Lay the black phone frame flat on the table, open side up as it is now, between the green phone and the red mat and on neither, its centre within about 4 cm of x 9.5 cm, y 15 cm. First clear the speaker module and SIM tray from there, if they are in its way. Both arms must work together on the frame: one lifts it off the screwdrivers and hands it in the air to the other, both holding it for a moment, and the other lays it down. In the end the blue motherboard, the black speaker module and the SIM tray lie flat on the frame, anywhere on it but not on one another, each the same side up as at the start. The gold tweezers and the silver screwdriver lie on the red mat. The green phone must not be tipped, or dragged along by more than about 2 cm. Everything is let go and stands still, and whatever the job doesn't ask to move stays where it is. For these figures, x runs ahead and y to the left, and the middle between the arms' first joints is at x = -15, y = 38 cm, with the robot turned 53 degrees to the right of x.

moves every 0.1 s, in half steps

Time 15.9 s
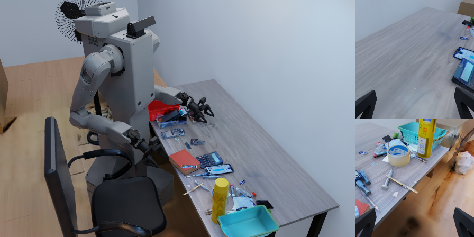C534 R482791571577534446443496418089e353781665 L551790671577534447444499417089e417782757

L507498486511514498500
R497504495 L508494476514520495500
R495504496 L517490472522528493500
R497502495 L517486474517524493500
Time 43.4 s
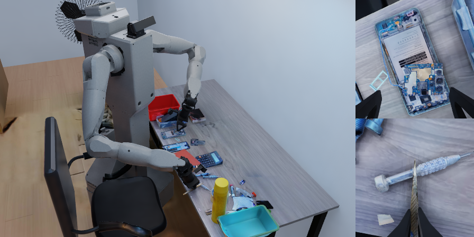C534 R523826559531593518552499414008e401766573 L500816684463593498503503600077e530734788

L507536524504492502500
L503524505
L496508498
hold
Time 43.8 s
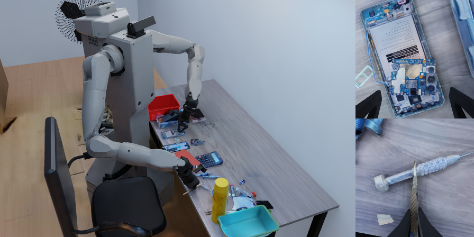C534 R522826559531593518551499414008e400766572 L502819686463593498500502600077e529733790

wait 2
R499486503
R499470503500498500493
R498440518498484501493
R499412527496474501493
R502396542493460497493
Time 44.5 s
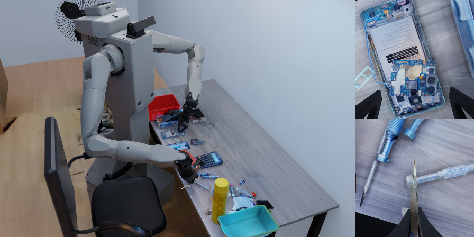C534 R520819566525594522562502422008e399762569 L501820686463593498500502600077e529733790

R506392549492452496493
R503422561492442496493
R499452573492436498493
R496474580492434498493
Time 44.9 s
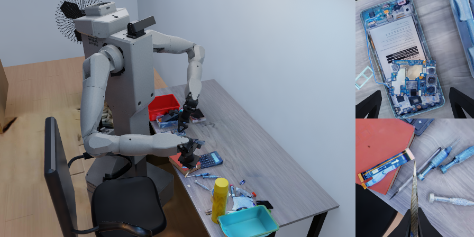C534 R518807579516595526588498453008e402756563 L501820686463593498500502600077e529733790

R495486583494436499493
R499484580494436499493
R503482583494436499493
R507478585493436497493
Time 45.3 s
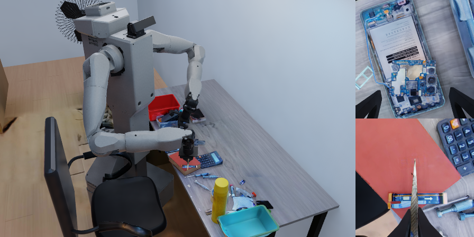C534 R515808595502596527600499497008e408754562 L501820686463593498500502600077e529733790

R505480586493434497493
R502498585496436498493e553482496
R503512583496438498493e554480497
R506520556496456498493
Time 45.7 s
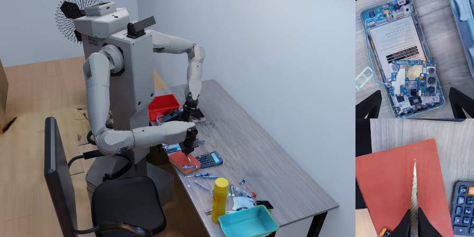C534 R512812612490597522592500540008e416753563 L501820686463593498500502600077e529733790

R511524538498470497493
R510526515498486497493
R504524507e512486492
R503514501e510480486
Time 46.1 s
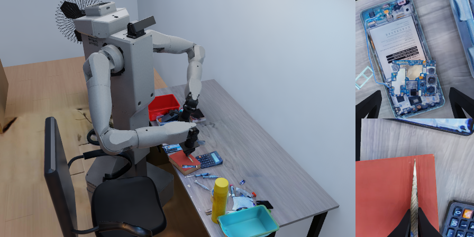C534 R513817616490597520587499549008e419754565 L501820686463593498500502600077e529733790

R504504492
R506498491
R502498496
R501498497
R502496496
R501498497
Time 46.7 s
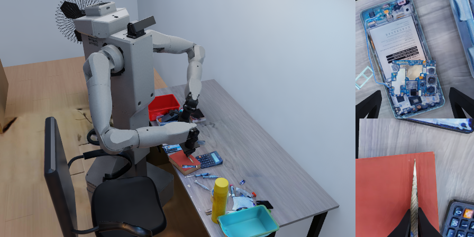C534 R514818615490597520587499549008e420752564 L501820686463593498500502600077e529734790

hold
hold
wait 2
R502498499500500500514 L493508497
R503498501500500500512 L485514496500502500500
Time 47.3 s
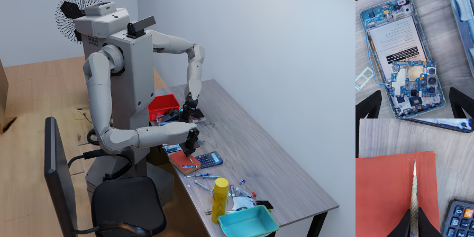C534 R514818615490597520588499548013e420752563 L501820686463593498501502600077e529734789

R500482500500500500510 L488520496
R497466499 L493522497
R485436486502506499500e488460465 L503520501
R478412474503510501500e476444451 L504518502
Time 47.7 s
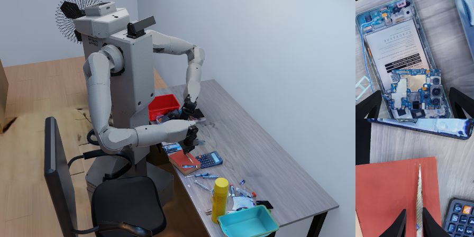C534 R511811615489597522589499546018e418748560 L499824686463593499501502600077e528736788

R461408439502518499506 L503510501
R449420424504524499506 L502506499
R419458408508532502514 L502502499500500500476
R397494401509538503511 L502502499502500499476
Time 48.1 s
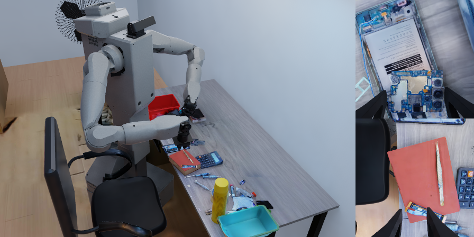C534 R502796601495596526595496531031e404738551 L499824685463593498501502600064e528736788

R382514396511540505517e349448466 L503502501502500499488
R373512388512544507512e341438472 L503502501500500500491
R378502384512546504517e343432478 L503502501500500500491
R406500404508536504511e378444488 L504502502502500499491
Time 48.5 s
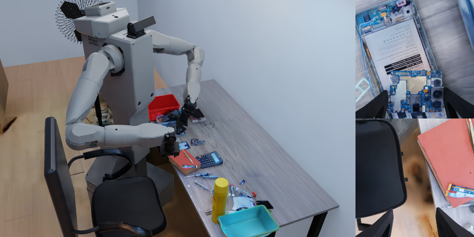C534 R487797587499594533599497511052e383731547 L499824685463593499502502600062e528737788

R401502403508536504506e379440492
R425504432505526504500e414458498
R438504448505520504506e433464501
R450504459506518501506
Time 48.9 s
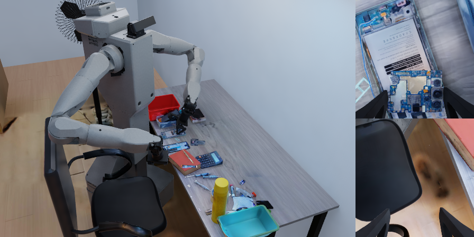C534 R474797574504593537600499493058e368723546 L499824685463593499502502600062e528737788

R470504477504510499500
R482502488
hold
R503500508
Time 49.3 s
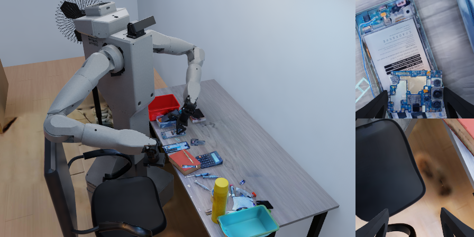C534 R470798571505593537599499489059e364720546 L499824685463593499502502600062e528737788

R502500506
R502500506
R502500503
hold
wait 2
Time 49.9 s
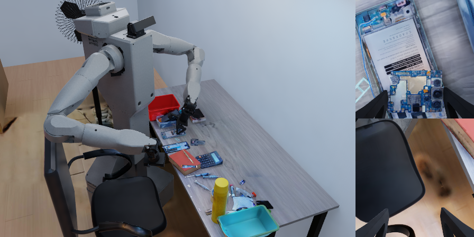C534 R471798571505592538599499490059e364720546 L499824685463593499502502600062e528737788

hold
L500486500
L500472500
L503464486500496500490
L505460468498492501490
